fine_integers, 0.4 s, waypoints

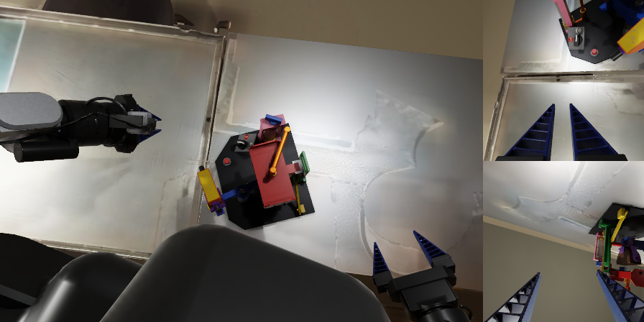R 271 -290 216, 71 36 -60, -59 77 -24, 79. L 341 284 175, 46 -50 -73, -89 -31 -34, 23. Camera 140 -1 973, 23 9 -97, 35 -94 0
27083,-29036,21567,-8291,20531,946,7905,34126,28369,17548,21976,-17714,10938,2275

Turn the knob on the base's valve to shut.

27096,-29027,21594,-8278,20541,950,7866,32517,31356,19978,22969,-17349,11753,2242
